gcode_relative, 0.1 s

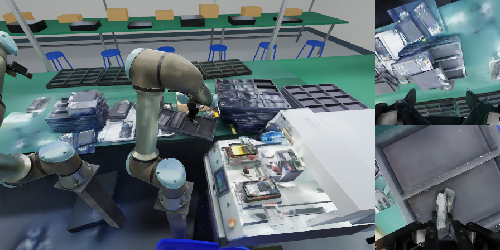R 554 -263 776, 0 -1 -100, -84 54 0, 19. L 252 542 1182, 49 1 -87, -2 100 0, 88. Camera -339 -409 1566, 71 15 -69, 20 -98 -1

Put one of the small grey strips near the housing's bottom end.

T1 G91 G1 X0.0 Y0.0 Z0.0 A0.0 B0.0 C0.0 S0.5
